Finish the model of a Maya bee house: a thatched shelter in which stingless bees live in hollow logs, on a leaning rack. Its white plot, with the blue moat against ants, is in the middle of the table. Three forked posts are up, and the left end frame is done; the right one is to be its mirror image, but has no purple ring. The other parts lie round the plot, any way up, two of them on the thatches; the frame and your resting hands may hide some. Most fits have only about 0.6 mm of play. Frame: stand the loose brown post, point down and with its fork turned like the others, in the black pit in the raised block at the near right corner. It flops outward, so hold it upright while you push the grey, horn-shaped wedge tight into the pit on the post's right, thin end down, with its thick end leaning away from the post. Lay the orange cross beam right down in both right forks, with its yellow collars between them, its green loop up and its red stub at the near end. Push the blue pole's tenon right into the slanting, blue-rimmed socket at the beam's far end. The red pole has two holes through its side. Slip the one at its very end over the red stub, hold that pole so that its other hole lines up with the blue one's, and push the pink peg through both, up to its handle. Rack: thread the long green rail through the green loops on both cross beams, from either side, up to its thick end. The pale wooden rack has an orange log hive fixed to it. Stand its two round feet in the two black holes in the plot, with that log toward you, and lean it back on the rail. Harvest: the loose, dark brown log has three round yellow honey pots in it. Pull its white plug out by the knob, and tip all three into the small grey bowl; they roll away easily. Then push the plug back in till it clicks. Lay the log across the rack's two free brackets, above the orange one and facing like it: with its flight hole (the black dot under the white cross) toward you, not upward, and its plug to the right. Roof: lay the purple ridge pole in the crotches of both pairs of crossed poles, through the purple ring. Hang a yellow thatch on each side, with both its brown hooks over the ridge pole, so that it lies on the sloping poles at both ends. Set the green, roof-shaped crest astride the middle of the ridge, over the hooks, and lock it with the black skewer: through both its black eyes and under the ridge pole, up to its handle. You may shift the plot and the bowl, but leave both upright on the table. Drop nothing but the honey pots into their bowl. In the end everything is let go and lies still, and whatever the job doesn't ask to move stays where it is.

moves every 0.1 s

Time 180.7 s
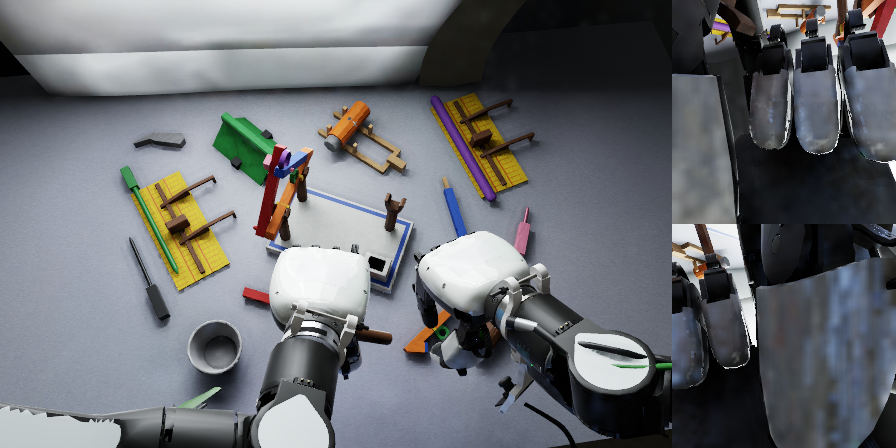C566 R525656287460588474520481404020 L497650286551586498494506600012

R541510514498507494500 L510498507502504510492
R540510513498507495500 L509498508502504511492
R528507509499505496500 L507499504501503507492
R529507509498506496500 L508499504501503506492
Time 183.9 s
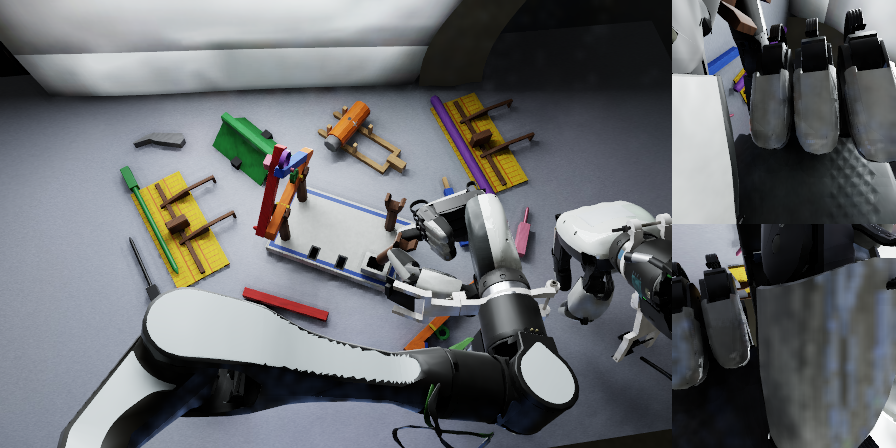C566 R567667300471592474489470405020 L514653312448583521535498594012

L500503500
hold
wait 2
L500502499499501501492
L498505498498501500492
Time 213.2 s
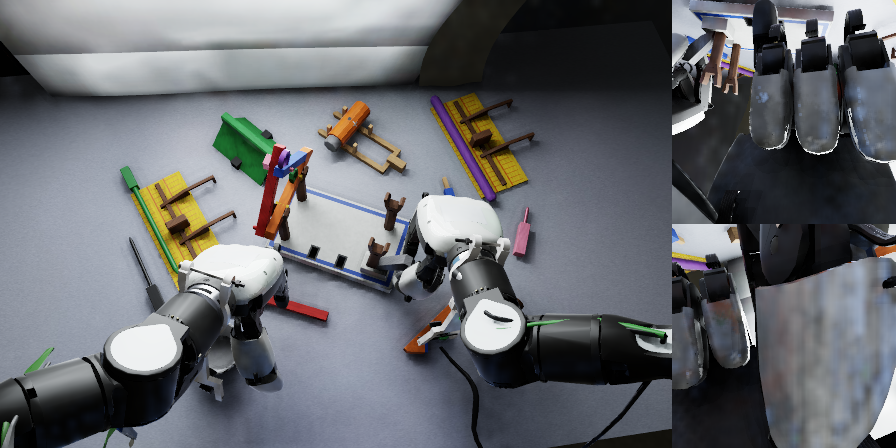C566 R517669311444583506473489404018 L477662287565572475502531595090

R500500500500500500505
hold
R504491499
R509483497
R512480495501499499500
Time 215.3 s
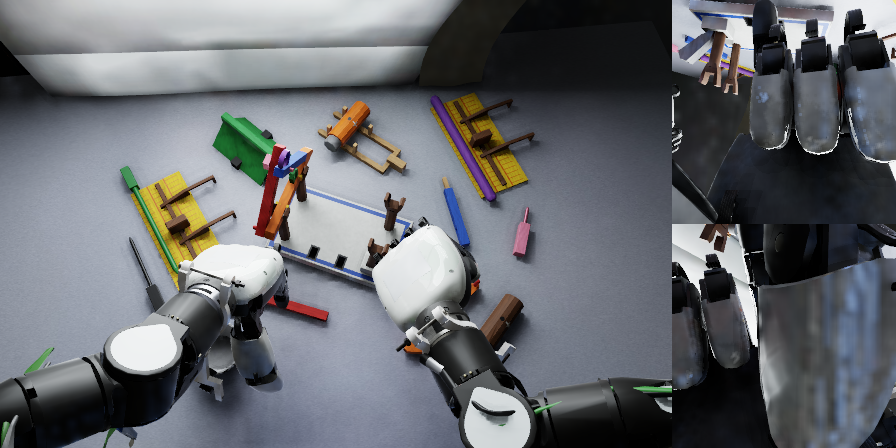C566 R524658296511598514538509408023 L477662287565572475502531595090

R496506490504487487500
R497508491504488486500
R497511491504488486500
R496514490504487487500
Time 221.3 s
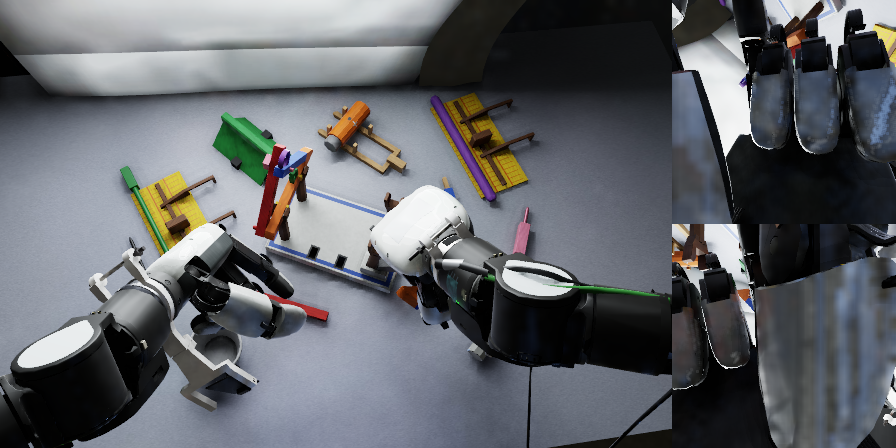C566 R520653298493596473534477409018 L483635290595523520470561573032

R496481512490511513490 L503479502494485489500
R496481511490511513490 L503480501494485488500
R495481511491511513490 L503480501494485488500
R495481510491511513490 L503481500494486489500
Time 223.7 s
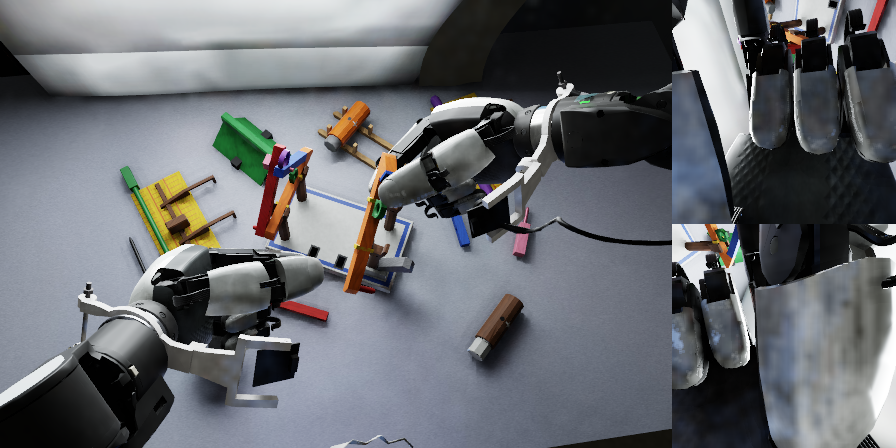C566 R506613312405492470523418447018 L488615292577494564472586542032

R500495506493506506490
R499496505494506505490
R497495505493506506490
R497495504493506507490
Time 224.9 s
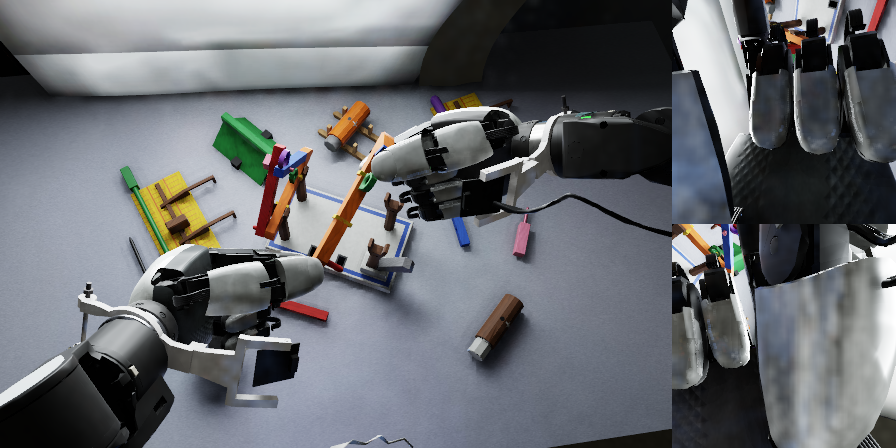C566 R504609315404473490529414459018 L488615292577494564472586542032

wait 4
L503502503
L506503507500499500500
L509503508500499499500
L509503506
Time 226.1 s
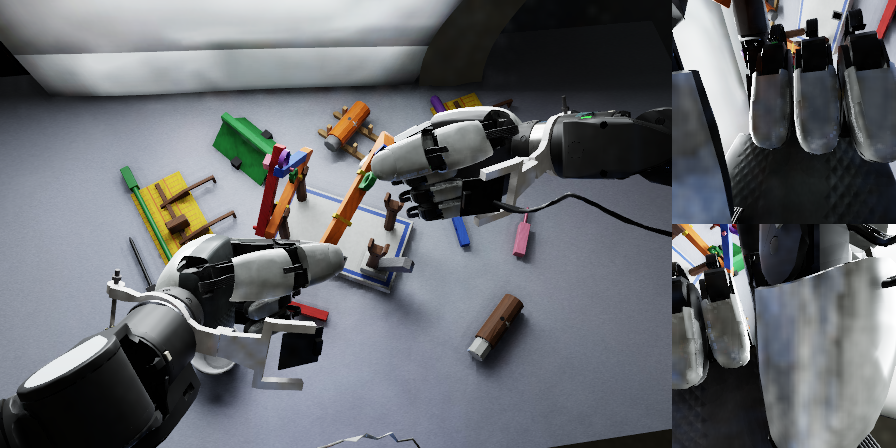C566 R504609315404473490529414459018 L492616296576493565472587541032

L504498505
L503499503
L501500502
L500500502500500499470
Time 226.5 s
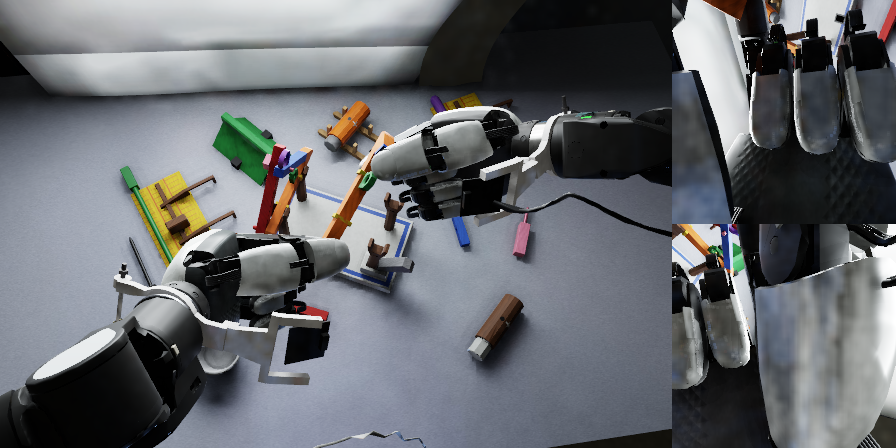C566 R504609315404473490529414459018 L493615297576493565473587542026

L499500502500499499470
L499500501500499500483
L499500501500499500493
L499501501500500500493
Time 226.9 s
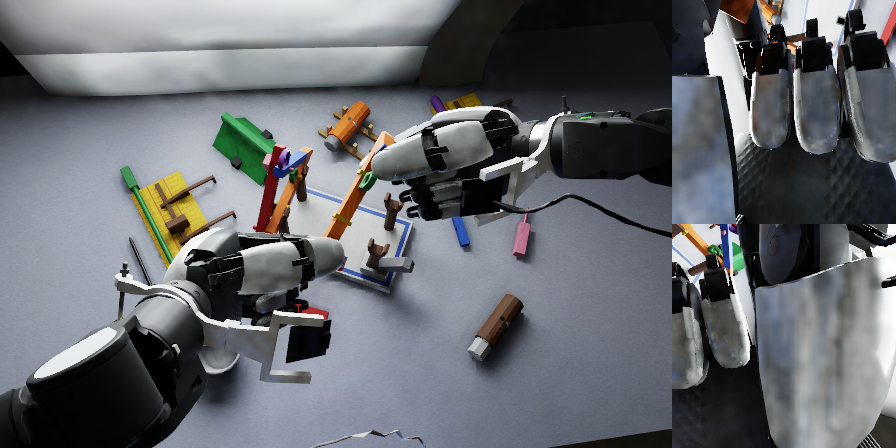C566 R504609315404473490529414459018 L494615297576492565473587542011

L499501500500500500493
hold
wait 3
R500500500500500500518
R500500500500500500518
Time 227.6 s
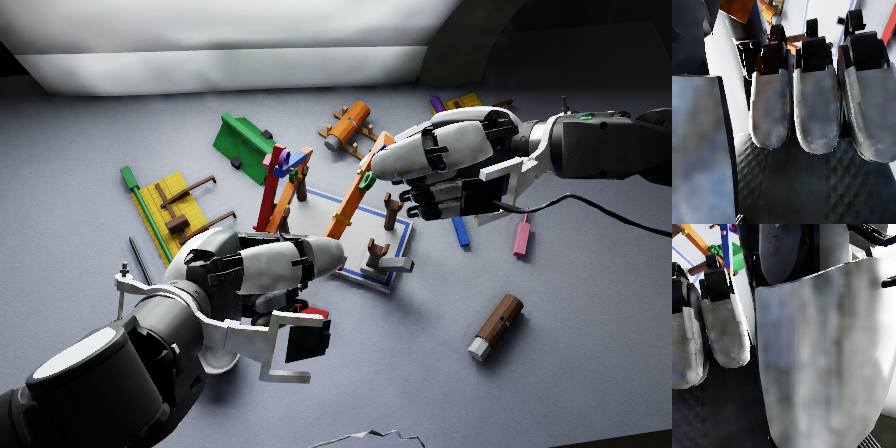C566 R504609315404472490529414459019 L494615297576492565474587542011

R500500500500500500514
R500500500500500500508
R500500500500500500506
R500500500500500500505
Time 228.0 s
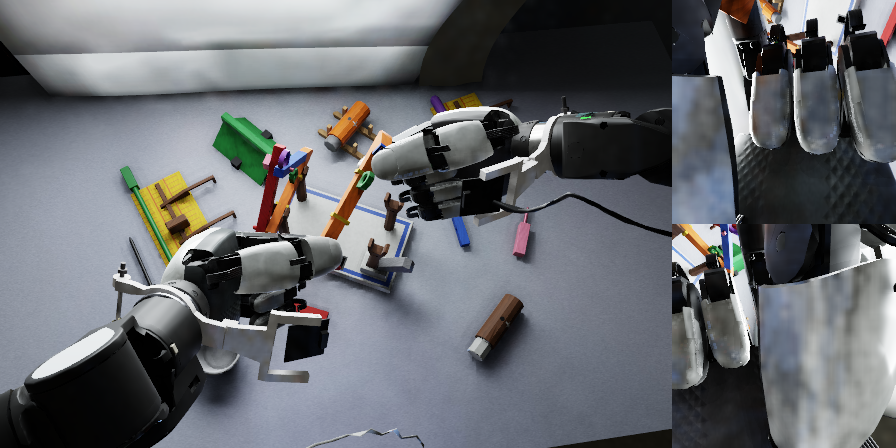C566 R504609315404472490529414459024 L493615297576492565473587542011

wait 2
R507503501
R515505502
R521507503
R525508505
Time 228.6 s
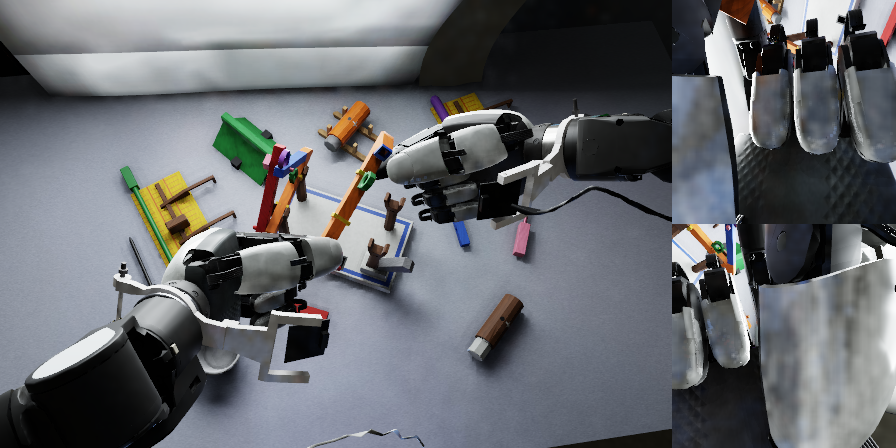C566 R508610315405472488531414459025 L494615297576492565473587542010

R517505505 L500505502495496496493
R509503504 L500511503490492493494
R503501502 L500520505489492490494
L501526506490494487494
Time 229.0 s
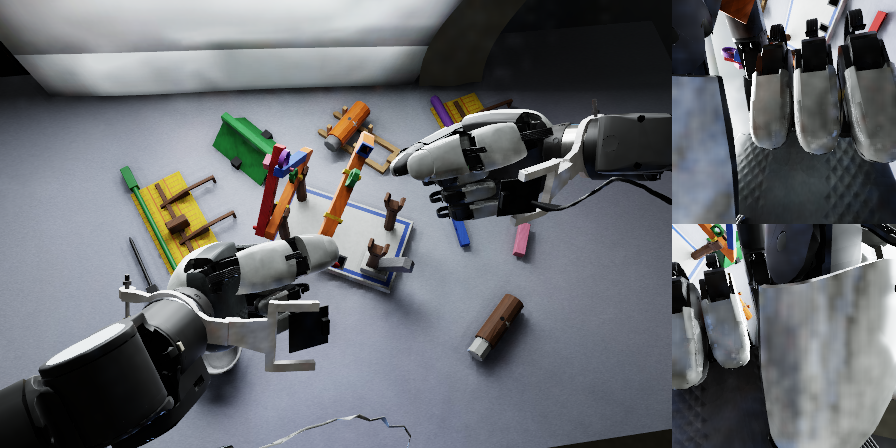C566 R512611316405472490530414459025 L493620299567492574480594529010

L506530504489495487494
L511529501487494489494
L521528501486497492494
L528529503486499495494
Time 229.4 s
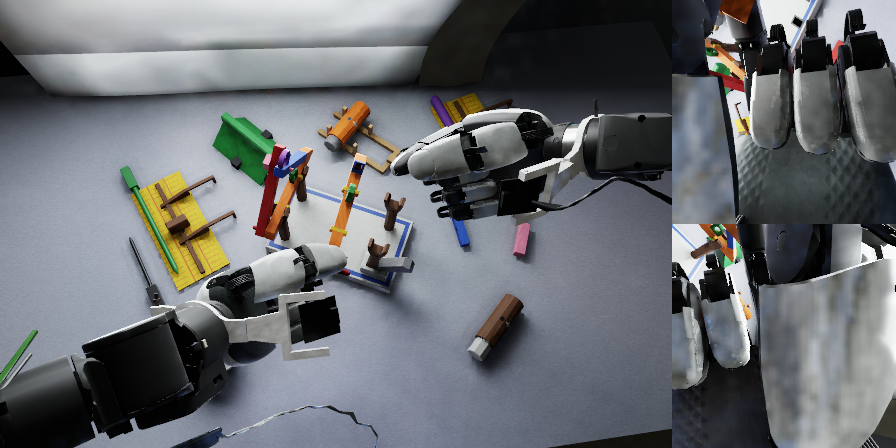C566 R512611316404472490529414459025 L496632301559497580491599510010

L524522504490500497494
L523522506493503497494
L520525511494504497494
L518525513495504497494
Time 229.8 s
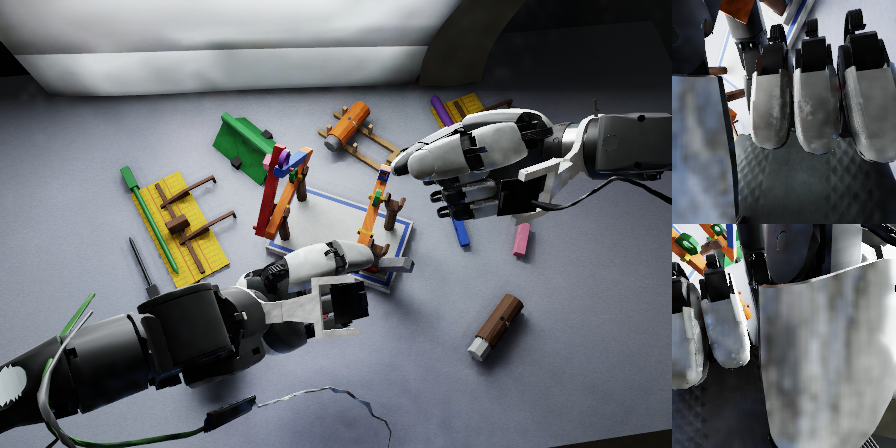C566 R512611316404472490529414459025 L503641305562503579495600501010

L514514508497502497494
L510512505498502497494
L507514505500503497494
L504515507
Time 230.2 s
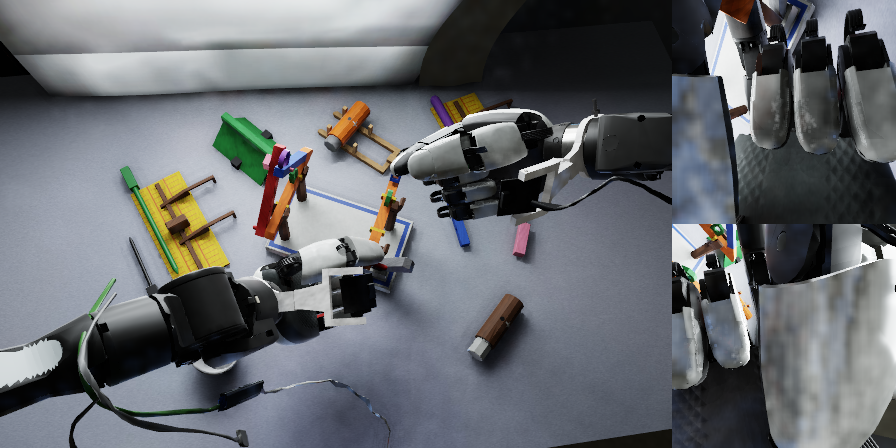C566 R512611316404472490529414459025 L506647307564502577498600499010

L503512506500502499494
L504509504
L503507503
L503507501
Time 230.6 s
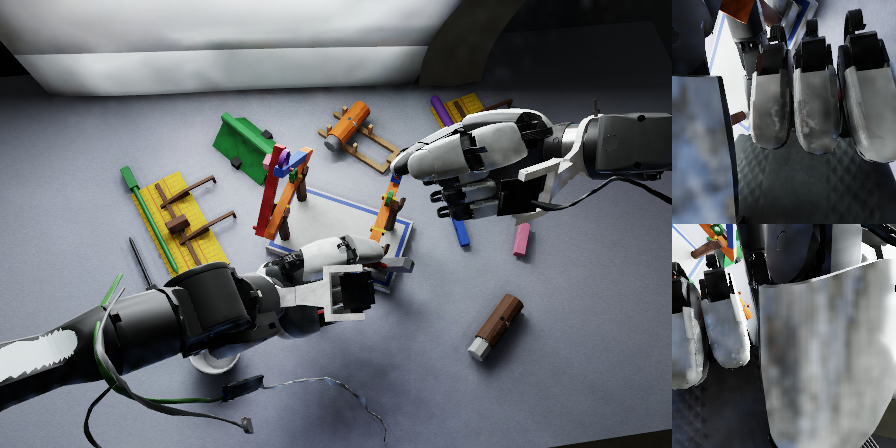C566 R512611316404472490529414459025 L506651309565502576498600499010

L502507500501501499494
L502507501
L501506500
L502503500
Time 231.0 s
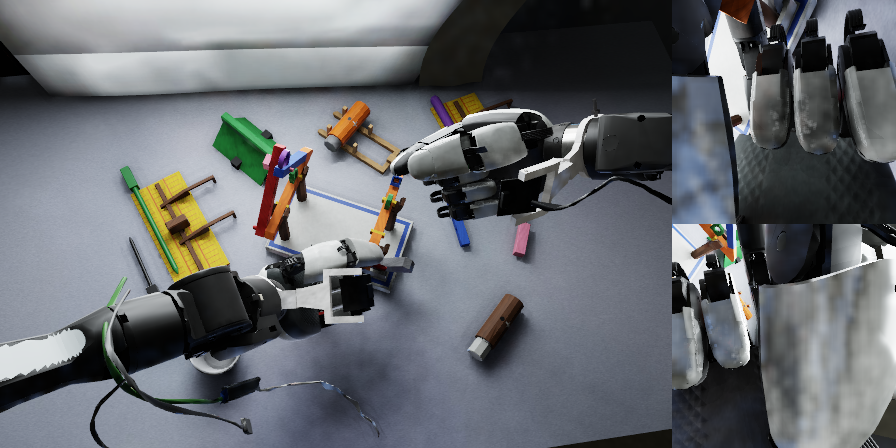C566 R512611316404472490529414459025 L507653309565501576499600499010

hold
hold
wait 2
L502499500501500497494
L503498500501500494494
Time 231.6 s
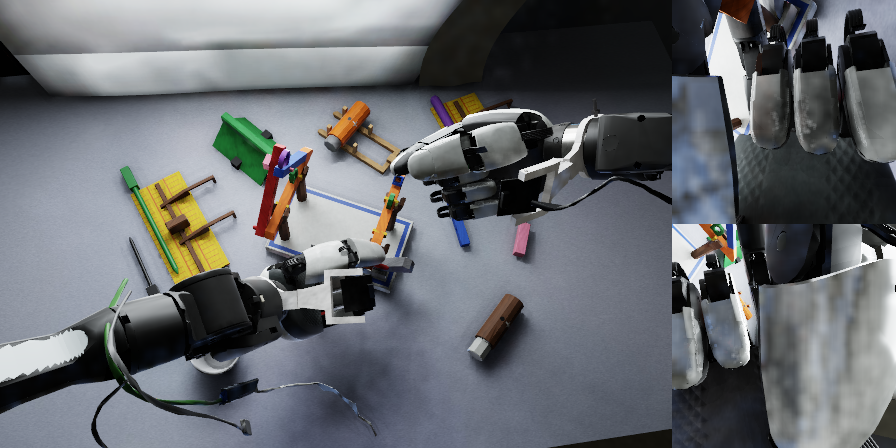C566 R512611316404472490529414459025 L507653309565499576502600500010

L503499499501500496494
hold
hold
hold
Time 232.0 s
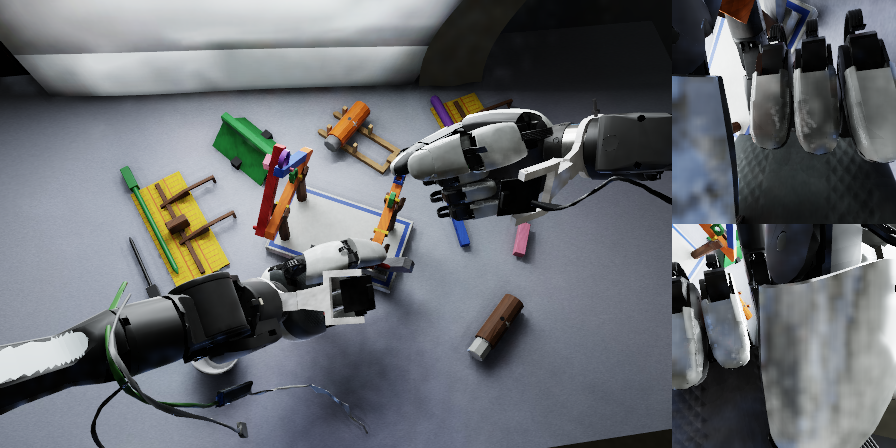C566 R512611316404472490529414459025 L508653309565497576504600501010

hold
L501501499
L501502499499501500494
L501505499
L500507501
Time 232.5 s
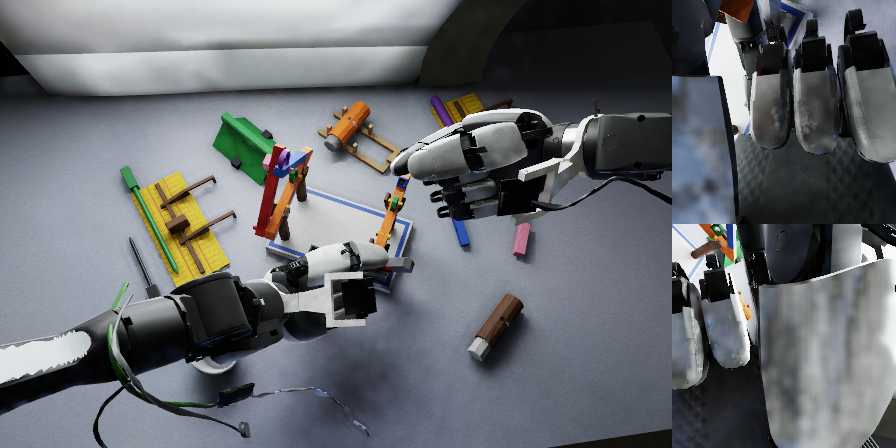C566 R512611316404472490529414459025 L508654309566497575504600500010

L500509501
L500508501
L501506500
L501506500
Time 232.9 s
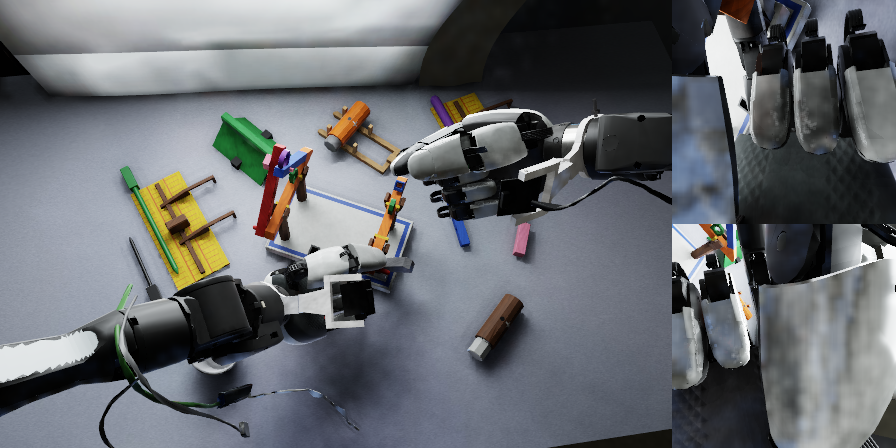C566 R512611316404472490529414459025 L508657309565497576504600500010

L501507500
L501507500
L500504500
L501502499
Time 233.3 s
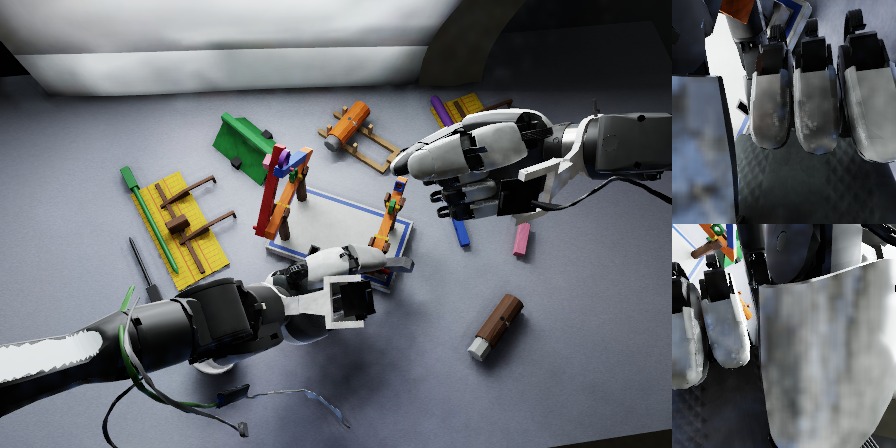C566 R512611316404472490529414459025 L508658309565496576505600501010

L501502499
L500502499
L500502499
L500502499
L500502499
L500502499
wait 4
L500501499500500501518
L500501499500500500518
L500501499500500500513
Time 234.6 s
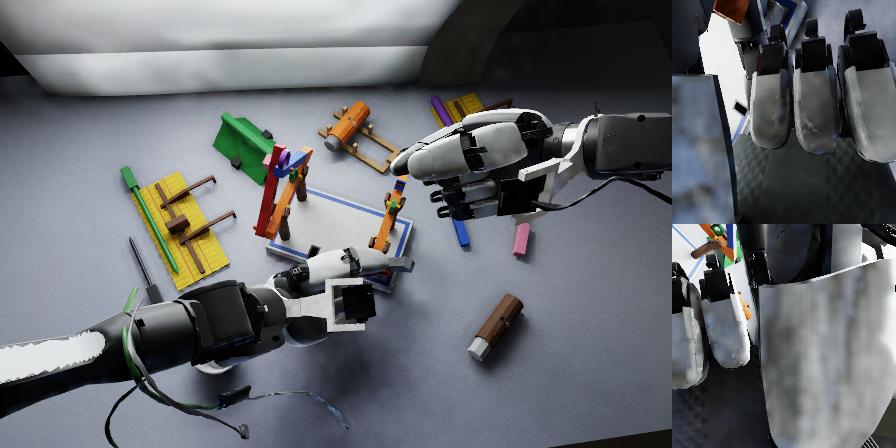C566 R512611316404472490529414459025 L508659309566497575504600500015

L500498501501500500508
L499496503501500500506
L499497502501499499505
L499498502
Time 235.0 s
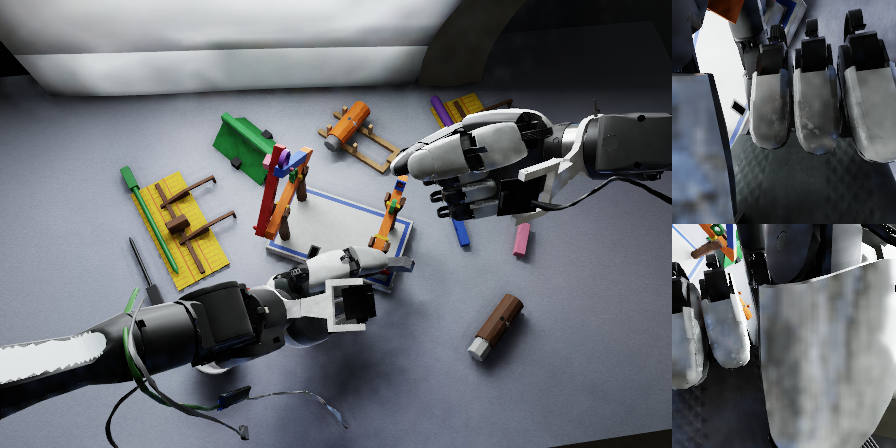C566 R512611316404472490529414459025 L508659309565497576504600500017

hold
L494498495
L488499488
L485498484
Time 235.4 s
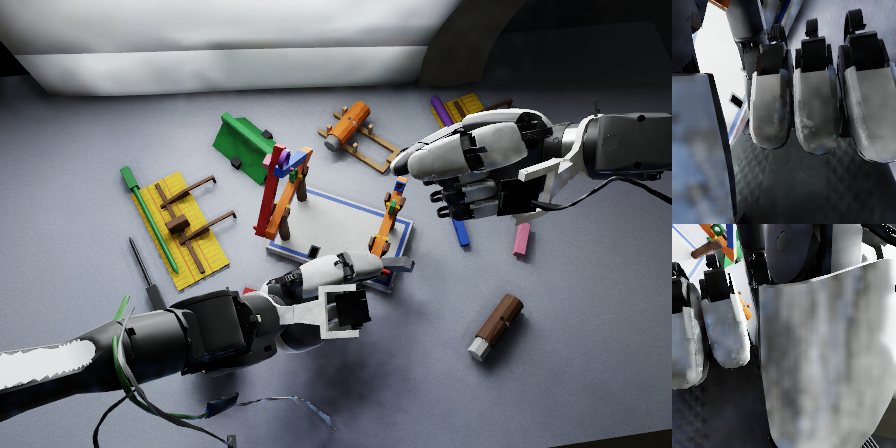C566 R512611316404472490529414459025 L506659306565497576504600501017

L485497484
L484486486499499499500
L483477486497498497500
L473468488495492497510
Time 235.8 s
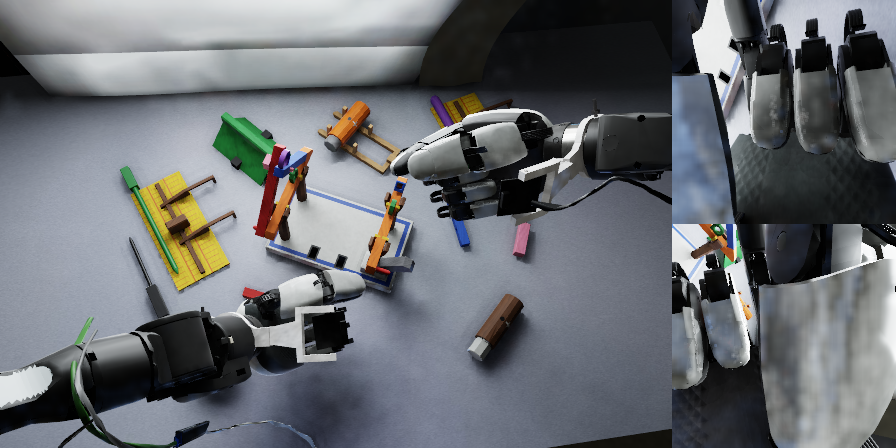C566 R512611316404472490529414459025 L500654299564498576506600497018

L465463491493488498510
L459466494491486499509
L454471499489482499507
L457478501487482498505
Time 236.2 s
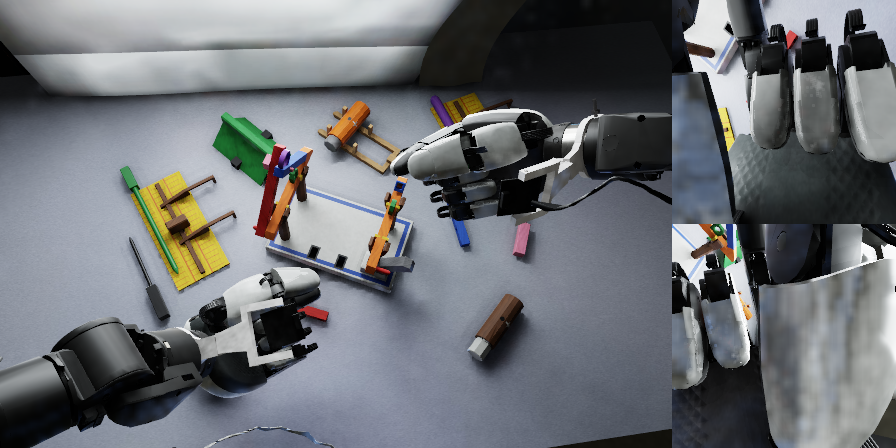C566 R512611316404472490529414459025 L486642296551507586509599486023

L460482501487483497505
L464485504487483495505
L467486505487483494500
L470487507487484493500
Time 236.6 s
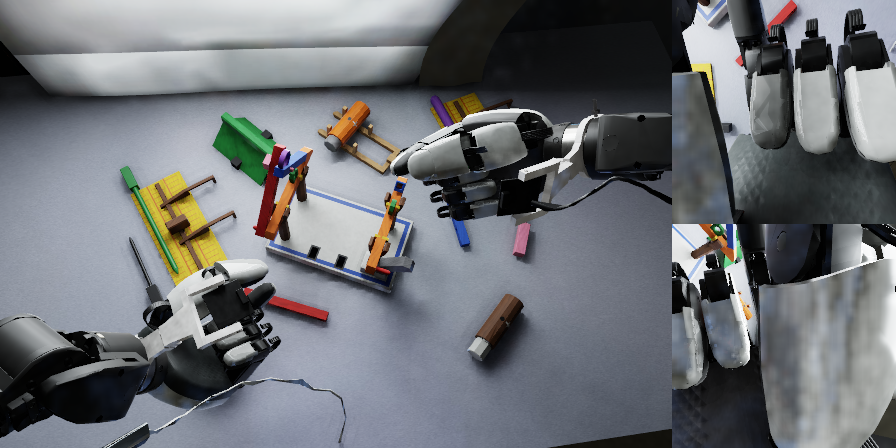C566 R512611316404472490529414459025 L475636296534520592521594472023

L472488507488485492500
L475488508489485490500
L476488509489485490500
L477488511490485489500
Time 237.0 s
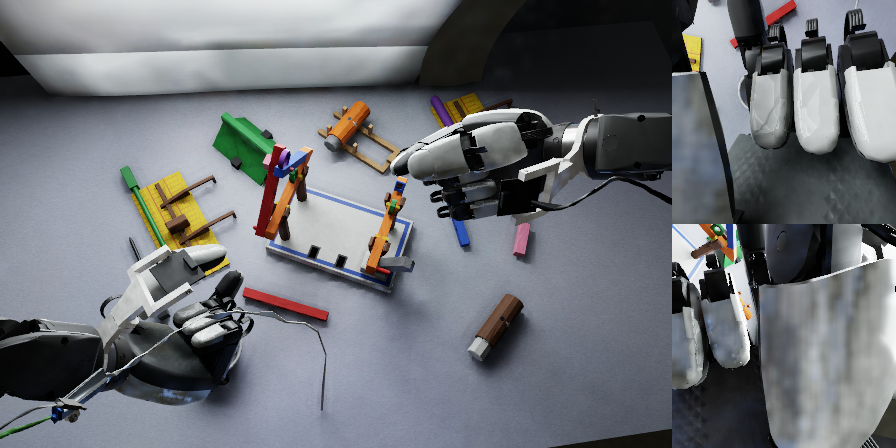C566 R512611316404472490529414459025 L466631299520531593539584463023

L477488512491486489500
L477489513491485489500
L478489514491484488500
L478490514492485488500
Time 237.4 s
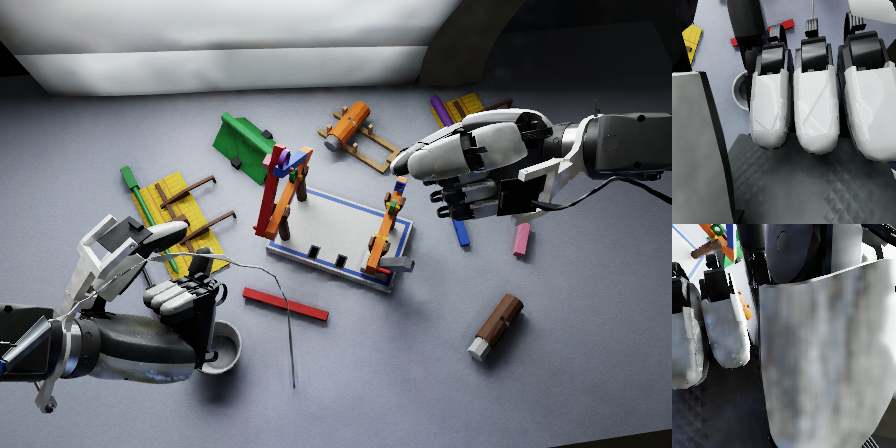C566 R512611316404472490529414459025 L458627304508539592559572464023

L478491514492485489500
L478492514493484489500
L479492513493485489500
L480493512493485489500
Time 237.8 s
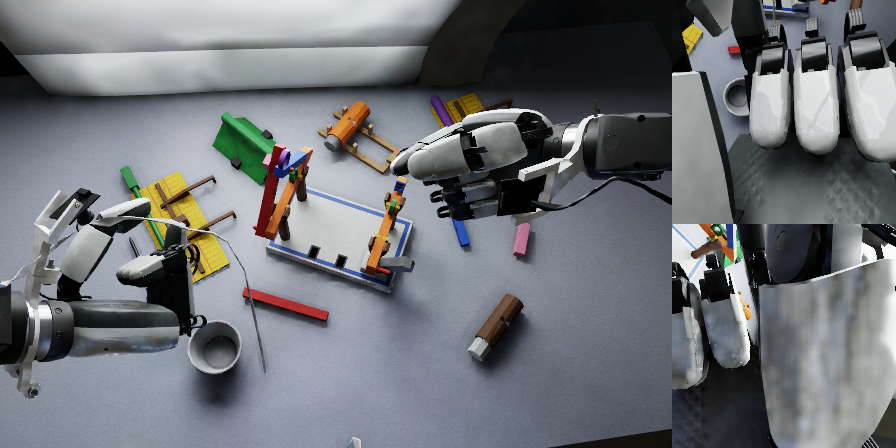C566 R512611316404472490529414459025 L451623308498547588576558471023

L480492513494484489500
L482493511494484488500
L484494509494484488500
L486496507493484489500
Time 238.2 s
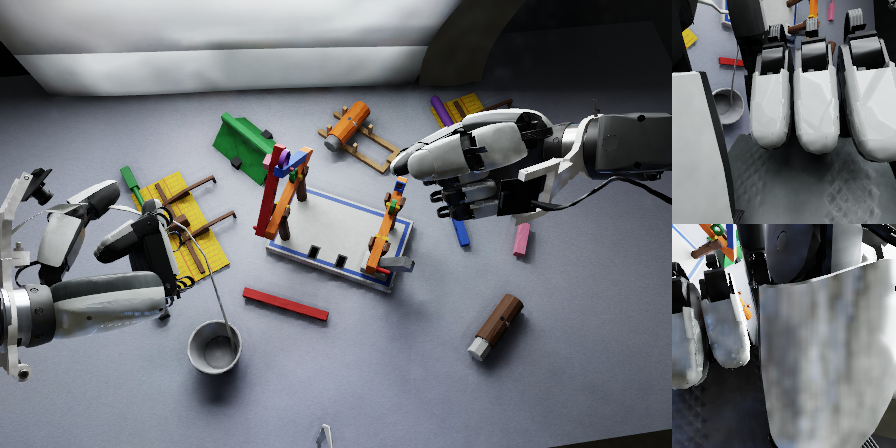C566 R512611316404472490529414459025 L445620312489556582590541484023

L488496505493485489500
L490498504494485489500
L490501503493485488500
L491505503491485489500
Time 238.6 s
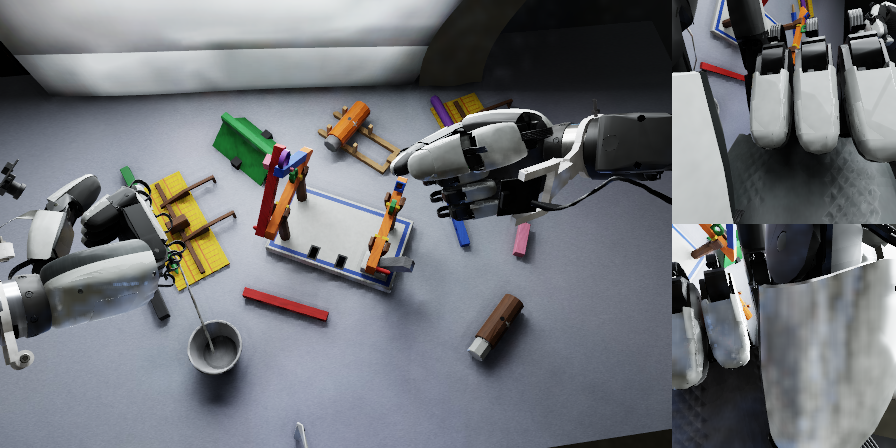C566 R512611316404472490529414459025 L440620314483565574597526500023

L492507504491485489500
L490510506491486490500
L487515507489485490500
L486520512489486491500
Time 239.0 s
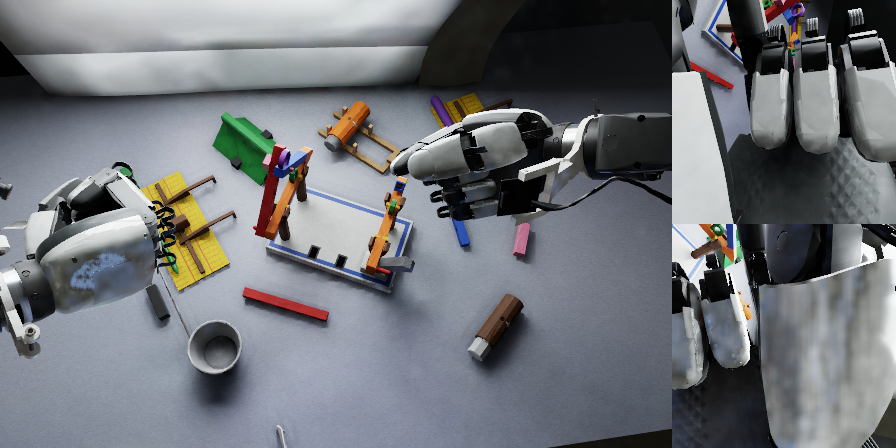C566 R512611316404472490529414459025 L436623316480576562598512517023

L484524516488486491500
L485528519488488491500
L487529522489490492500
L491525518491493494500
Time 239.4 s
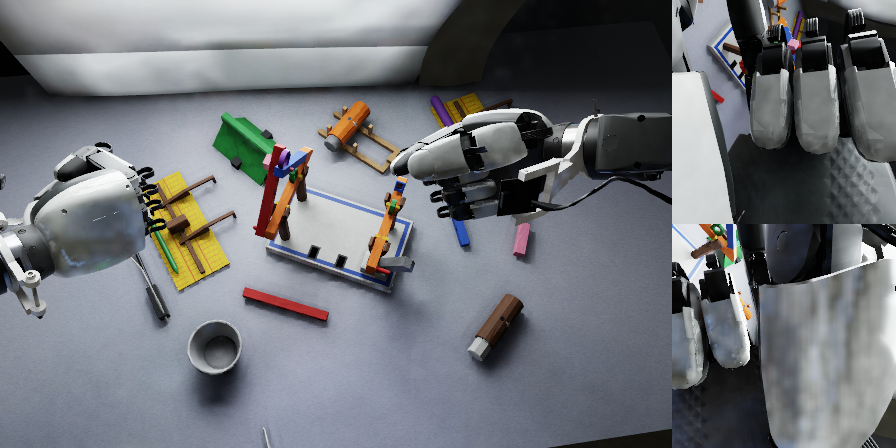C566 R512611316404472490529414459025 L429632323480586547595505532023

L493525519493495495500
L493529520492495494500
L492533522491494494500
L494533523491494495500
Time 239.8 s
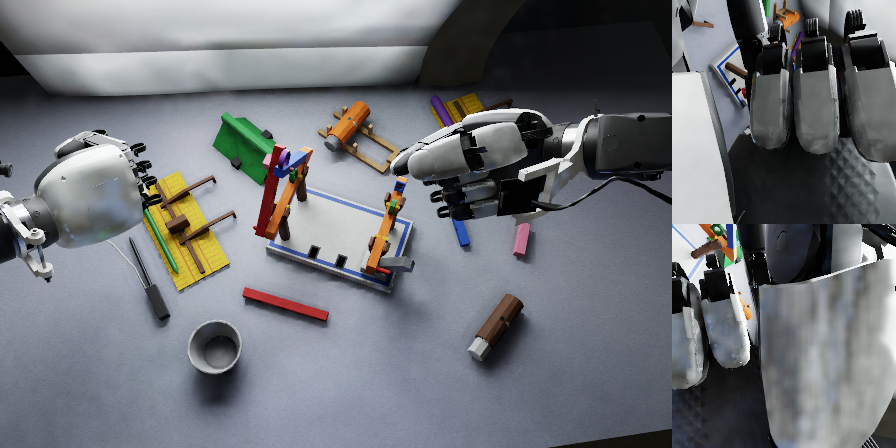C566 R512611316404472490529414459025 L424642331484592536592501540023

L496534522491495495500
L497535522492496495500
L500524513495498497500
L502525512495498498500
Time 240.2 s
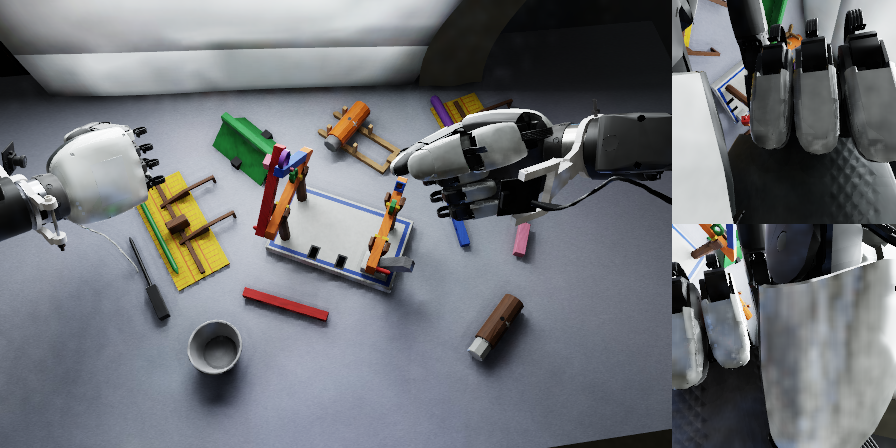C566 R512611316404472490529414459025 L422652338487595528589499545024

L502531513493498497500
L499534516492497497500
L502525510495499498500
L505521507496500499500
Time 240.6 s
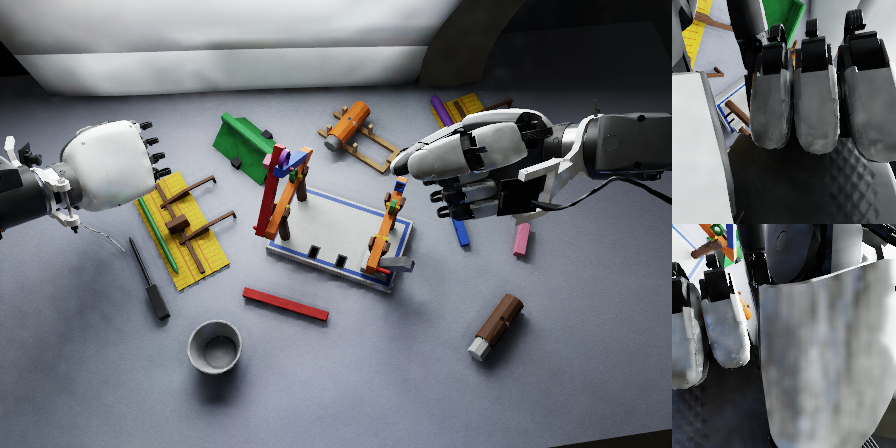C566 R512611316404472490529414459025 L422661343490597520588499548024

L505521504496499498500
L503520505496499499500
L502518503496499499500
L503515503
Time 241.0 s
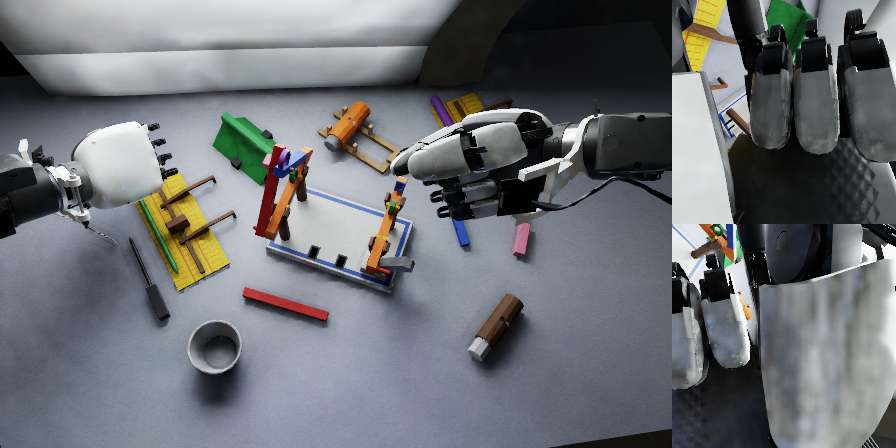C566 R512611316404472490529414459025 L422667346491598517587499549024

L502510501
L502509499
L501509499
L500511499
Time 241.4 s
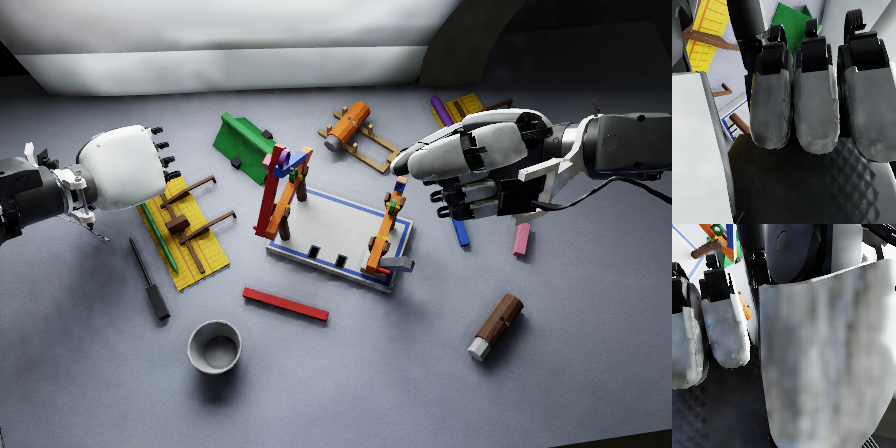C566 R512611316404472490529414459025 L422670346492598516587499549024

L501511500
L501511499
L502507499
L502505499
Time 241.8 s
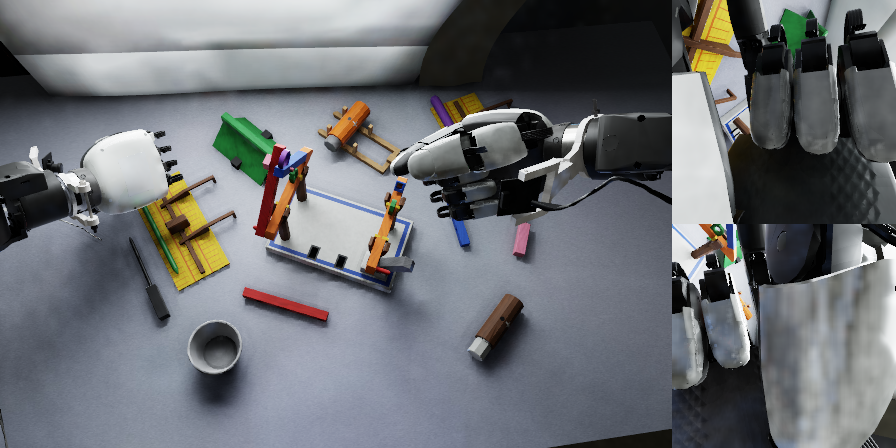C566 R512611316404472490529414459025 L422672346492598516587499549024

L501503499
L500502499
L500502499
L500502499
L500502499
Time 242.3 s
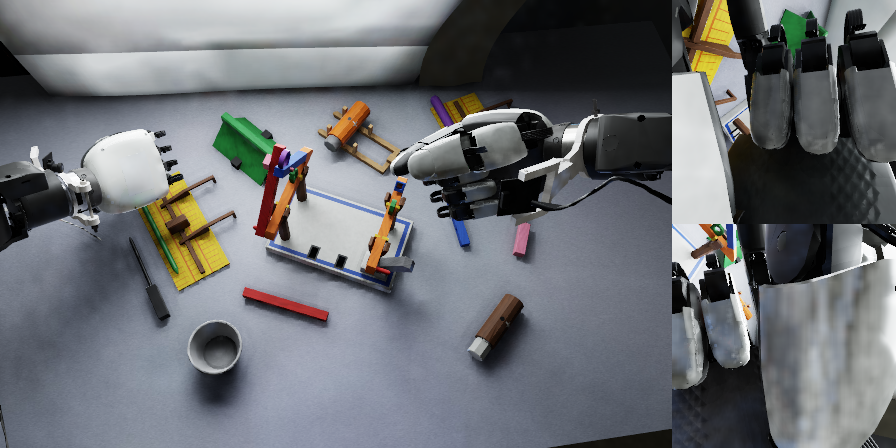C566 R512611316404472490529414459025 L422672346492598516587499549024

hold
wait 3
L500506500
L499513500
L500517500499499499500
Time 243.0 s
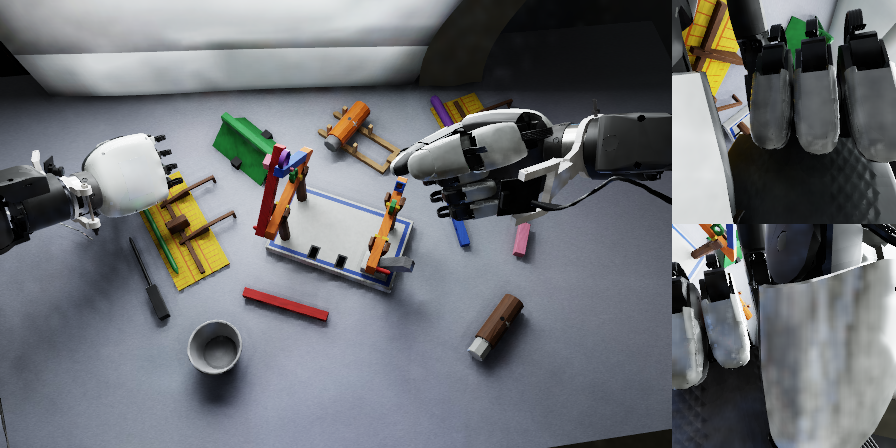C566 R512611316404472490529414459025 L421676346491598515587500550024

L502518500
L503514501
L502511500
L503507499500500500473
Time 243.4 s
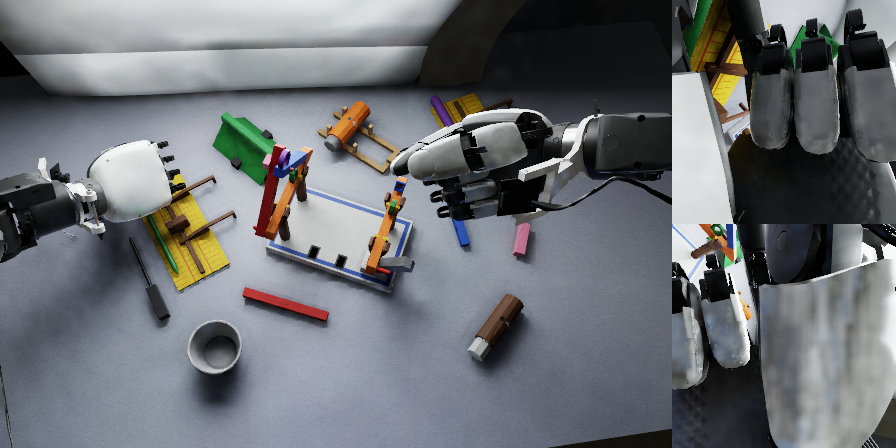C566 R512611316404472490529414459025 L421679346492599515587499550020

L504508498500500500473
L506508497500500500486
L506508495499501500492
L507509494498501500492
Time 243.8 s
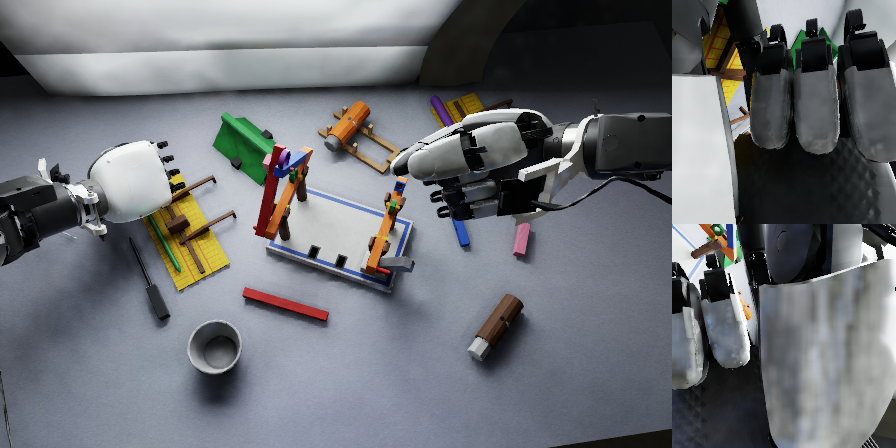C566 R512611316404472490529414459025 L421680347492598516586499551011

L507510494498501500493
L507510494
L507510494
L504499497
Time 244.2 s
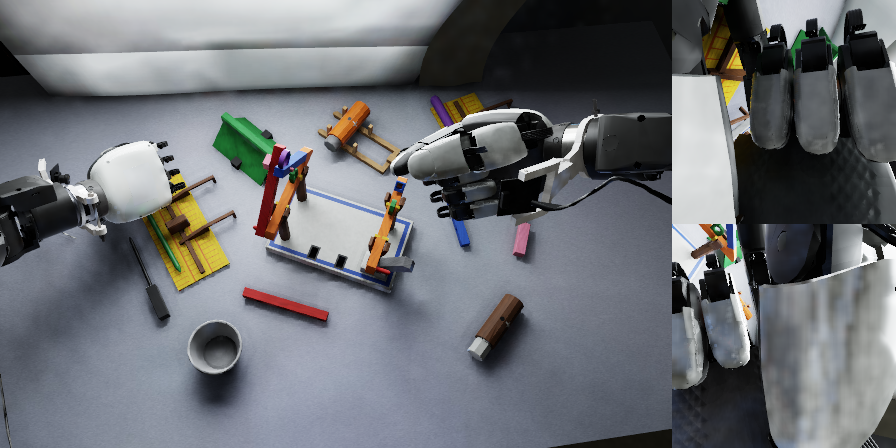C566 R512611316404472490529414459025 L421680347492598516586499551011

L502489501499501500493
L502481501
L498474503
L496478504
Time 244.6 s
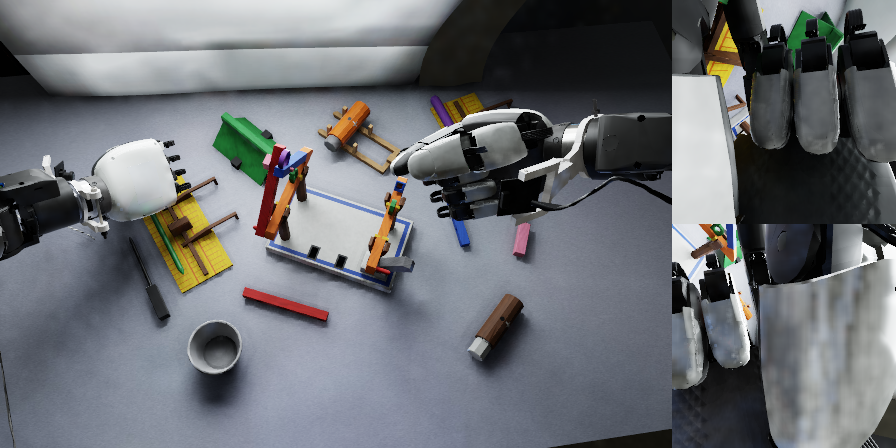C566 R512611316404472490529414459025 L424676345493599514587500549011

L492486504
L494493503
L497495502
L498496502
